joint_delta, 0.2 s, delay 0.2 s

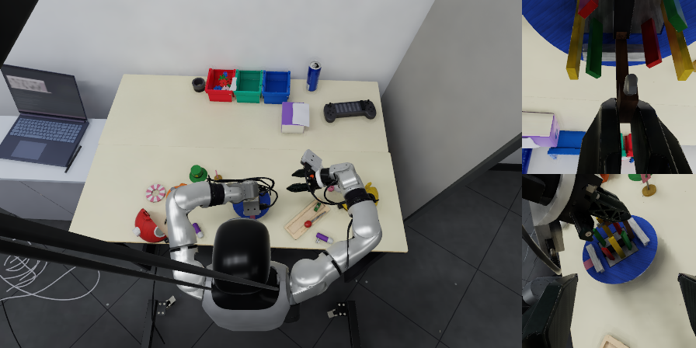R joints -88 -73 83 21 81 26 67, 320 -121 192, 9 85 -51, 88 -31 -36, 64. L joints -112 33 -105 -3 16 6 -59, 341 18 113, 50 4 -87, -9 100 0, 8. Camera -110 -47 1058, 47 3 -88, 2 -100 -2

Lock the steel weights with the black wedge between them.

R500500500500500500500499 L500500500500501503502512
